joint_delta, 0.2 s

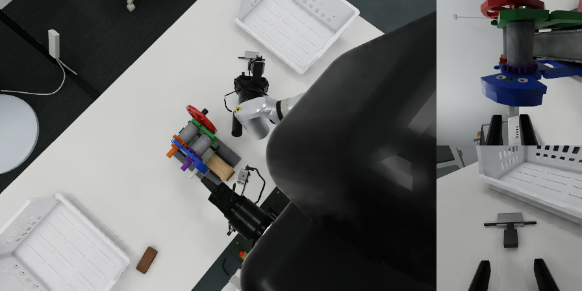R joints -38 -23 54 -59 28 80 37, 367 -326 40, 50 -70 -50, -81 -58 0, 53. L joints -16 28 -83 -100 -83 88 74, 221 83 183, 98 1 -17, -17 0 -98, 20. Camera 170 86 932, 13 -14 -98, -75 -66 0

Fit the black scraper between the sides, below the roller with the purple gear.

R500500500500500500500499 L500500500500500500500499
